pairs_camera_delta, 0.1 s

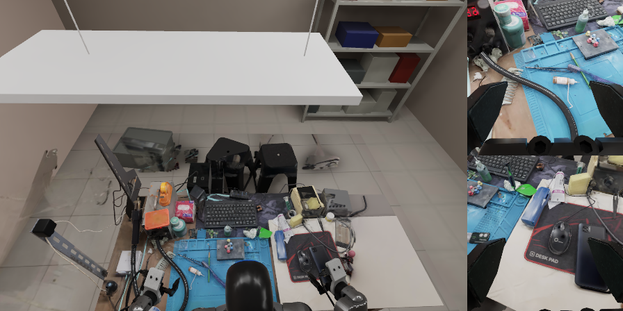R 313 421 855, -36 -15 92, 92 -25 31, 82. L -242 443 848, 26 -16 95, 95 22 -22, 82. Camera 1098, 1 -68 -73

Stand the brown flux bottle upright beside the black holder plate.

L: position x=+2 y=+0 z=+5 rotation rx=-2.1 ry=+0.1 rz=+1.7 grip=-40
